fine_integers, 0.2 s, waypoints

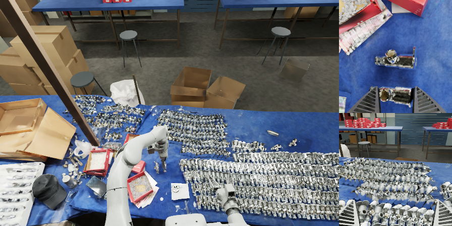R 341 -263 201, 93 -1 -36, -1 -100 0, 119. L 502 73 61, -18 1 -98, 98 3 -18, 53. Camera -47 42 1301, 63 -3 -77, -8 -100 -3
34094,-26303,20074,25876,-190,17671,11912,50236,7321,6059,-20950,-21507,1804,5277

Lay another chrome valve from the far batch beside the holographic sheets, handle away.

34094,-26303,20074,25876,-190,17671,11912,50220,7568,5012,-20910,-21469,1715,3442
